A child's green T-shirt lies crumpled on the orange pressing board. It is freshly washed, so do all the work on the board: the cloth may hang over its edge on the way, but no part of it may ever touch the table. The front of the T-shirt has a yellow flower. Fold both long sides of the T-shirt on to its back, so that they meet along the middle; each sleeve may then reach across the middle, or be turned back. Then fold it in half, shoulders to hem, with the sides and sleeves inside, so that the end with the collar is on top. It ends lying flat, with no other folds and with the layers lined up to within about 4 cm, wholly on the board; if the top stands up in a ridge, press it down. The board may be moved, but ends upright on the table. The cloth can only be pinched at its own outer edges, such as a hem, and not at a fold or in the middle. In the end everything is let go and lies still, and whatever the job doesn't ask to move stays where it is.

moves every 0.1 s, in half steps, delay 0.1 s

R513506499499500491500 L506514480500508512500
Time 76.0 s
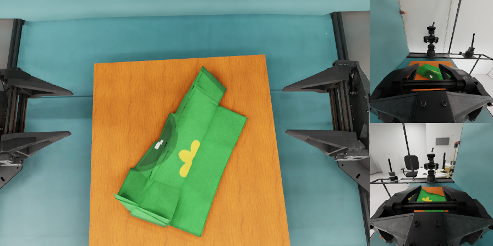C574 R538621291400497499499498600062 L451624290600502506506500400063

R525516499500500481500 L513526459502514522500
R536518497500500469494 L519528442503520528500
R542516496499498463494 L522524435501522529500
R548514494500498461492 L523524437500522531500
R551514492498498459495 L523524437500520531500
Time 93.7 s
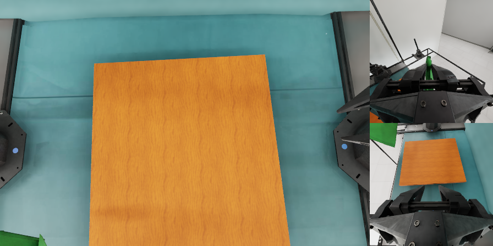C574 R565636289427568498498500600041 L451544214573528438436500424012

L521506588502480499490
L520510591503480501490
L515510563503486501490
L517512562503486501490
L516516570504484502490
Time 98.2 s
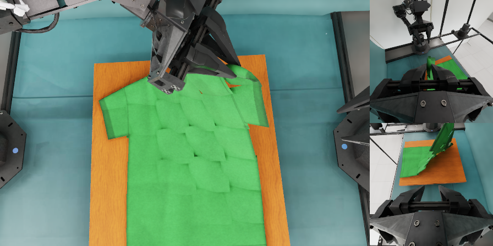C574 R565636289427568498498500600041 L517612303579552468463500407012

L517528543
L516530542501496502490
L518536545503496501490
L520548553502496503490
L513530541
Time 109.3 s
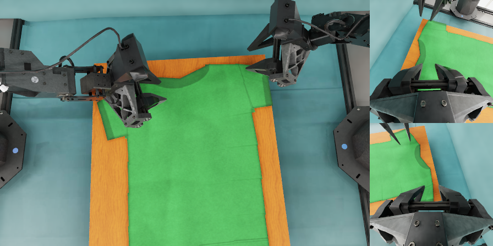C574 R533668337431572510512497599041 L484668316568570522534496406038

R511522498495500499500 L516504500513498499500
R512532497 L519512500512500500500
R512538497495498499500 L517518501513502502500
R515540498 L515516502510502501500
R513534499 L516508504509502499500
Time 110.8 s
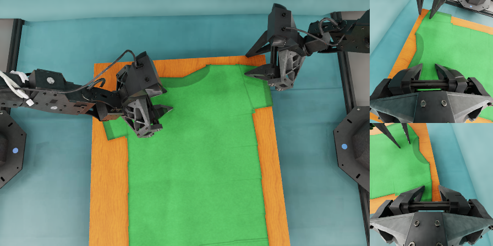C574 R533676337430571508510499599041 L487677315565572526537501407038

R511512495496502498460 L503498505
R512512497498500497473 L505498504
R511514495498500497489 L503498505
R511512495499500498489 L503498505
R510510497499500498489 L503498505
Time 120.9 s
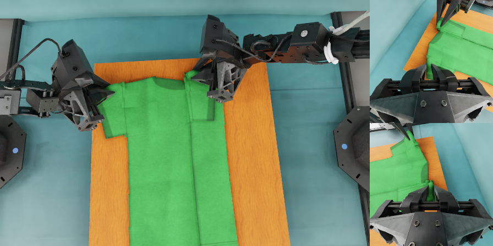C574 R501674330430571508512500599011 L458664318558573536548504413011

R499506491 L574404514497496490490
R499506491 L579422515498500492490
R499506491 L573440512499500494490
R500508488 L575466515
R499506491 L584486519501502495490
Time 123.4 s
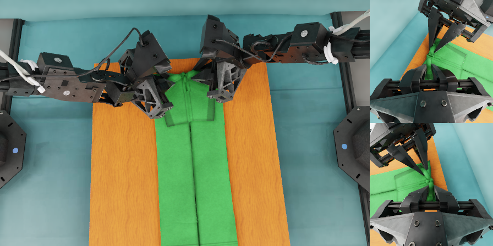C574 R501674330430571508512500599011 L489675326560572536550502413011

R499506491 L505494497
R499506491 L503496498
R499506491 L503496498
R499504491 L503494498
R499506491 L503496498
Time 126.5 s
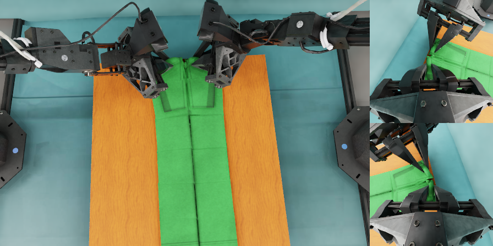C574 R502674339432573510516500599011 L488672336562572531542504409012

R488452554502506511500 L494462553497496488500
R489458539503504510500 L493464551497494488500
R490422518503502517500 L496430528498496478500
R491390496504496526500 L500398504501498471500
R491358470504492530500 L503378475500502469500
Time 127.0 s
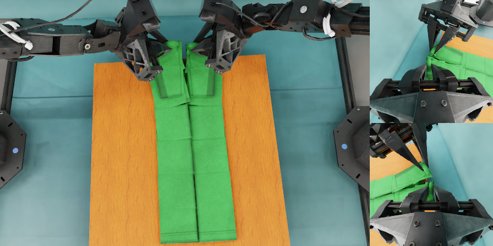C574 R501665344428568511517502599011 L488660343570564531538503408012

R497356453503492528500 L501384455501504474500
R502368431504490526500 L501400432504510479500
R503382412504486521500 L505412415506516482500
R505396396504482519500 L506424403508518486500
R505406389508480516500 L506434398508518490500
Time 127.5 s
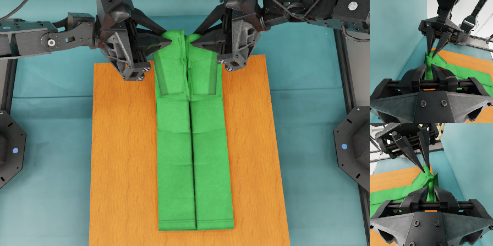C574 R502642333418557507510503599011 L489637330582551528533499406012

R507426395511484514500 L506454403513518494500
R507444407513486511500 L507470414520516498500
R507456414515488510500 L504480422522514501500
R506462417517490509500 L506484421527514502500
R507468414520490509500 L506488417530516503500
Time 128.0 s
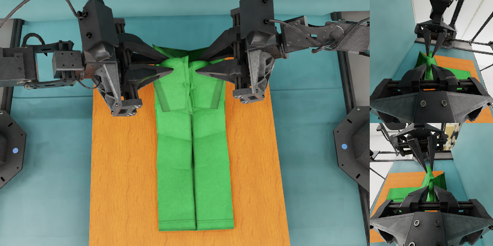C574 R503631312414551502499495600011 L491627310587544522524502403012

R507472411521488508500 L508492416531516505500
R507478414523488507500 L507500419531514505500
R507488419524490504500 L509506422528512504500
R504488441520490506500 L506508452518508503500
R503488442523488507500 L509512453518506506500
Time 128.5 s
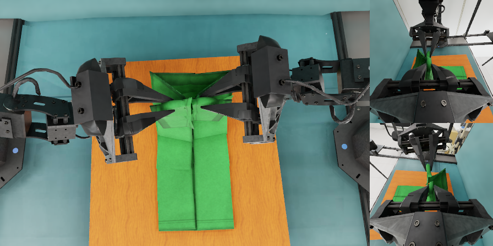C574 R506629294413550503494483598011 L492624289589541520512521403012

R502486457516492507500 L509516476512502504500
R499484468513492506500 L507512481507502503500
R500494458515492505500 L509518469510504505500
R504504437518490503500 L513528448516504507500
R507512411523486503500 L513532422520508506500
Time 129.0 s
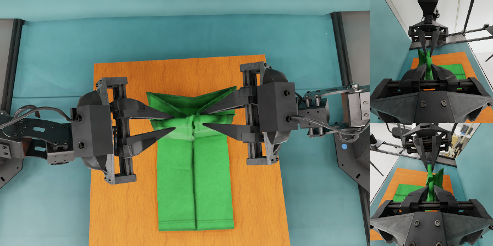C574 R506630286412548506492474596011 L493626283589541521509529405012

R504506437520488502500 L512524443515508505500
R504514444520488502500 L510528452516506507500
R503524442519492500500 L513538452519504507500
R504534422522488498500 L513548433521506508500
R504522441517490501500 L509534450515506505500
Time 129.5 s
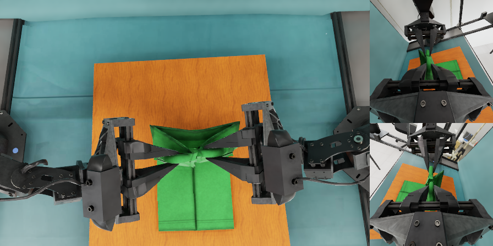C574 R508635272412548506485461591011 L495633269588543521502541409012

R503528451516492500500 L508540460516504507500
R503536451518494499500 L512548458517504509500
R506548436520492498500 L513560448521504511500
R503530451514492501500 L508542460514504508500
R503534458514494501500 L507548465516504507500
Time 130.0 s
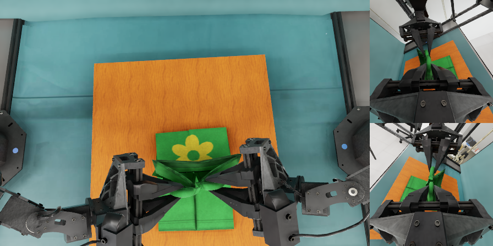C574 R509644261413549508480450584011 L496642258586546521494550414012

R502546461518496499500 L508558467519502507500
R504554453520494498500 L507568465520502509500
R506556452520492498500 L507568461520504509500
R503530470512494500500 L506544480513502506500
R502528476509496499500 L506542487511500507500
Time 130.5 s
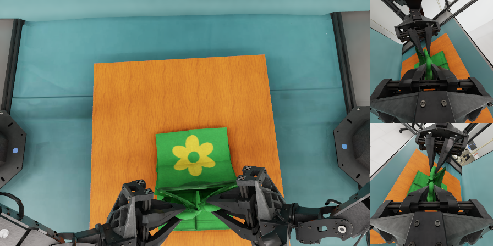C574 R509655254414550512475440576011 L497654251584548524488560421012

R502532480509498499500 L504544491511500507500
R502534480512498500500 L504544491513500506500
R500516481505498501500 L503530493509500504500
R501512486504498502500 L502526496508500502500
R497510488504498502500 L503524498508500502500
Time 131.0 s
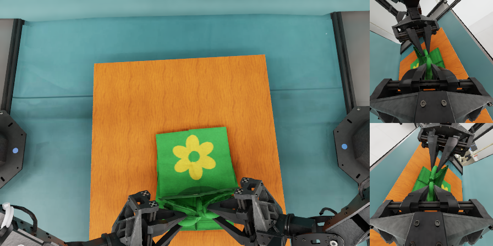C574 R510663252416552515474436572011 L497661249582550527486564424012

R497510488 L503526498508500502500
R499508487504498502500 L503522498507500503500
R499506487 L503522501507498503500
R500506484502498503500 L502520499507498503500
R500506484501498502500 L503522501507498503500
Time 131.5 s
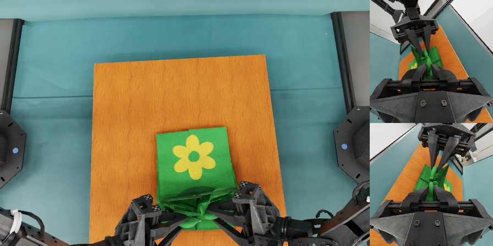C574 R510666252416551517473433569011 L497664248582551528484566427012

R499504487 L502518499
R497496488 L501512502
R497490488 L501506502
R497488488 L502504503
R497488490 L502504503
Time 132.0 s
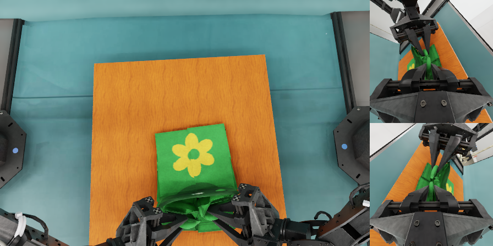C574 R510669252417552518472432568011 L497666247581551529483567428012

R497488490 L500504504
R497488490 L501504502
R497488490
R496490493
R497490495
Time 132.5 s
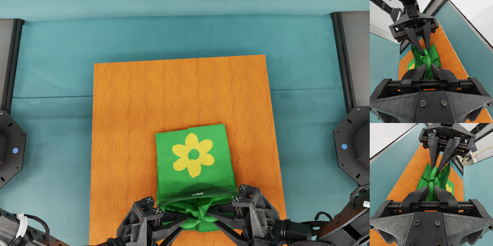C574 R510668251416551517472432568011 L498667248581551530483568429012

R498492497
R499496498
R500494500
hold
hold
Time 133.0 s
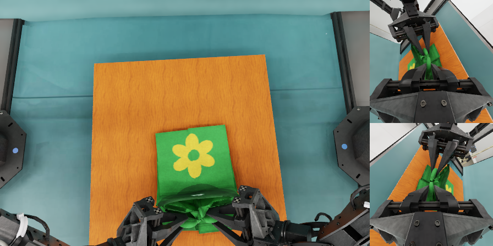C574 R510667250415551516473433569011 L498667248581551530484568429012

hold
hold
hold
hold
hold
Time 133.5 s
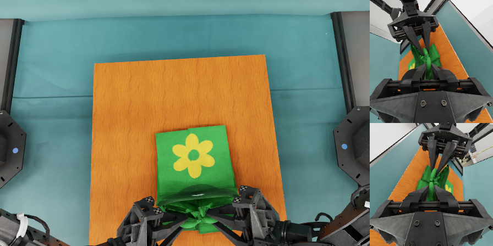C574 R510667250415551516473433569011 L498667248581551530484568429012

hold
hold
hold
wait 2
R501504497502500499508 L501502497500500500509
R500508493 L499506494
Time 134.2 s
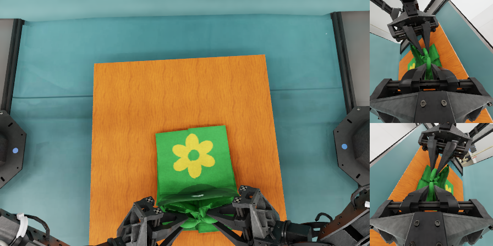C574 R510667250416551516473433569011 L498667248581551530484568428012

R499508491500500500514 L500508493500500500514
R499512491502500499508 L501508490500500500508
R502508468 L502502464
R505502446 L503498440
R515492432 L497488429
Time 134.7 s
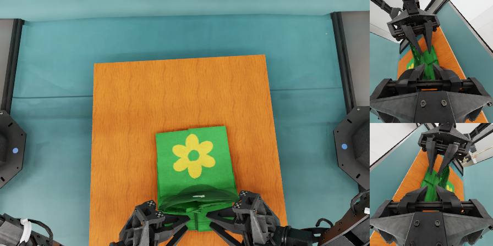C574 R510667245416551517473432568020 L499668243581550530485567428021

R522488435 L488482430
R536472455487506498500 L470464446488498500500
R548460471476512496500 L454452462478494502500
R557442489467516496500 L440436482465492500500
R562438502463516497500 L433426498461490500500
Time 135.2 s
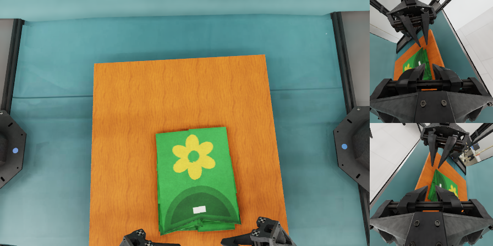C574 R518662236417554515474439575020 L494663233580554528486561422021

R560444515460518496507 L430436512459490502507
R559456525461518493507 L430446516459490502507
R555464530461518493509 L432454523459490502509
R555466532461518493505 L434456522459492502505
R555470532463518492507 L435460523459492502507
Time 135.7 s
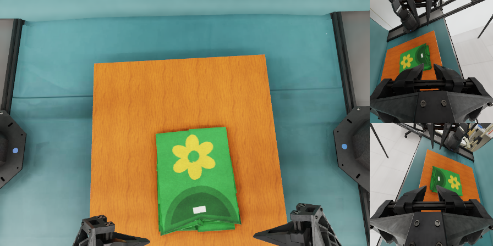C574 R532648240420560507485470594030 L479648236578561515495531405031

R554470531463516492505 L436462525459492502506
R551472530463516492507 L436464525460490503508
R551474530464516491505 L437466527462490502505
R533488520479512492500 L457482517476494503500
R515502510492506495500 L477498509490500503500
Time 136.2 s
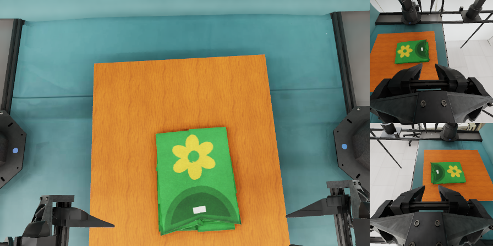C574 R542640246423564498495497600039 L468639241577564503502503400040

R504514502 L491512505
R500514500 L497512502
R500516500 L498510504
R499514498 L496510505
R499510498 L498508504
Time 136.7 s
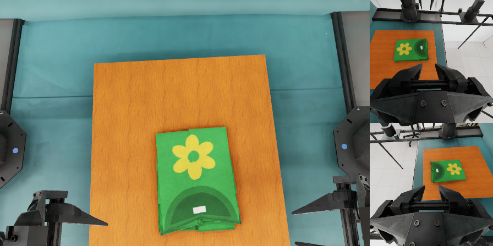C574 R543640246424565498497500600039 L466639241576565501502500400040

R499506498 L499504503
hold
hold
hold
hold
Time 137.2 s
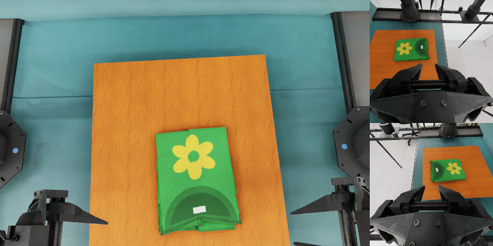C574 R543641246424565499497498600039 L466640241576565501501501400040

hold
hold
hold
hold
hold
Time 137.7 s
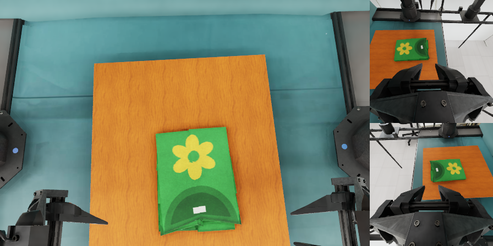C574 R543641246424565499497498600039 L466640241576565501501501400040

hold
hold
hold
hold
hold
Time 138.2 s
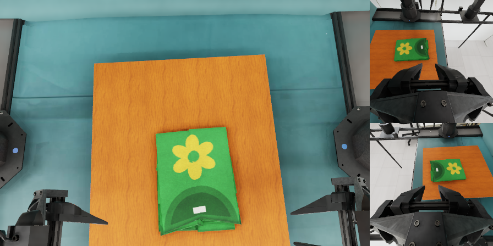C574 R543641246424565499497498600039 L466639241576565501501501400040

done
